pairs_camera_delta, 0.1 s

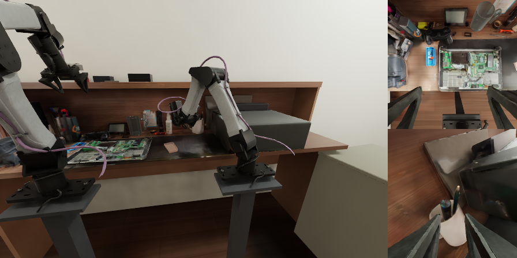R 12 -79 880, 57 -18 80, 75 51 -42, 33. L -506 -163 576, -6 68 73, 99 -5 13, 90. Camera 338, 0 -95 -32

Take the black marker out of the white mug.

R: position x=-5 y=+1 z=+3 rotation rx=+1.4 ry=+2.0 rz=+0.3 grip=-1
